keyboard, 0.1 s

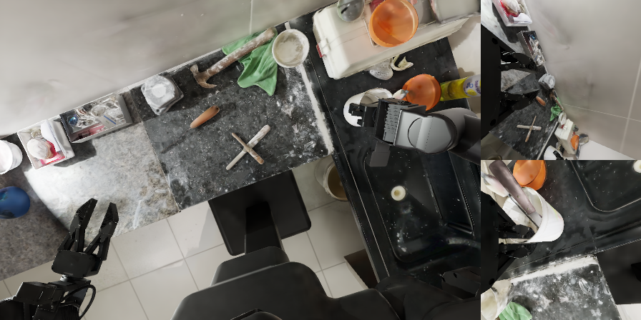R 348 816 87, 0 96 26, -100 0 -1, 7. L -358 590 -175, 19 45 87, 98 -1 -21, 43. Camera 880, -3 99 -10, 100 3 0

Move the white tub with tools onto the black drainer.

R> r1 s1 x7
